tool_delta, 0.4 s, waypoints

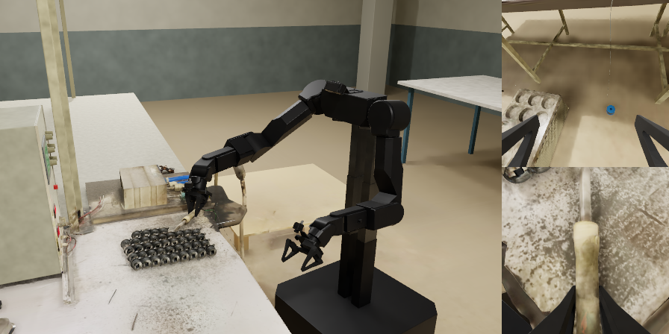R -222 788 1640, -18 83 -53, -94 0 33, 23. L 146 853 1385, -66 51 -56, -57 14 81, 99. Base. Camera 805, 0 34 94, 100 0 0

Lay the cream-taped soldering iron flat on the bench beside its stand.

R503497502500500499477 B500500500
